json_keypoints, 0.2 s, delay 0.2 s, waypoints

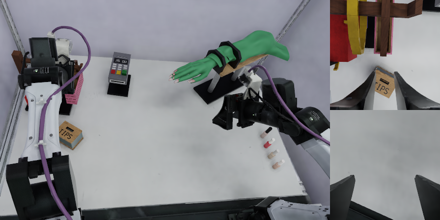R 278 -157 266, 66 36 -66, 33 -93 -18, 88. L 417 347 224, 72 -7 -69, -7 -100 3, 28. Camera -118 200 859, 56 -21 -80, -11 -98 18
{"right": {"points": [198.9, -200.2, 344.3, 260.5, -106.9, 275.0, 296.2, -206.8, 256.0]}, "left": {"points": [330.3, 356.1, 306.8, 415.2, 323.3, 225.0, 418.6, 371.5, 223.5]}}

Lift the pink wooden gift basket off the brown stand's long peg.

{"right": {"points": [198.9, -200.2, 344.4, 260.6, -106.9, 275.1, 296.2, -206.8, 256.1]}, "left": {"points": [348.7, 359.2, 317.6, 438.4, 323.6, 242.3, 444.1, 372.1, 241.9]}}
